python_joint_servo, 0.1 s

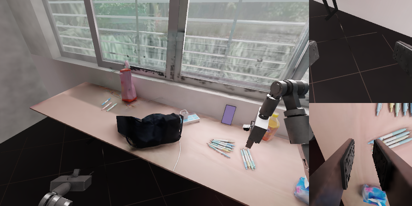R joints 159 -63 -105 -65 31 130 -51, 555 -480 208, 0 0 -100, 79 -61 0, 21. L joints -81 -89 104 -102 17 46 -20, 558 419 -47, 75 0 -67, 0 -100 -1, 94. Torso joints 310. Base. Head 0 34. Camera 57 1 791, 83 -1 -55, -1 -100 0
right.servo_j([2.769, -1.104, -1.827, -1.134, 0.545, 2.266, -0.886])
right.gripper.move(0.021)
left.servo_j([-1.407, -1.557, 1.822, -1.773, 0.291, 0.803, -0.345])
left.gripper.move(0.094)
torso.move(0.310)
base.move(0.000, 0.000, 0.000)
head.move(0.000, 0.588)

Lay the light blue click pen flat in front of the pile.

base.move(0.010, 0.000, 0.016)
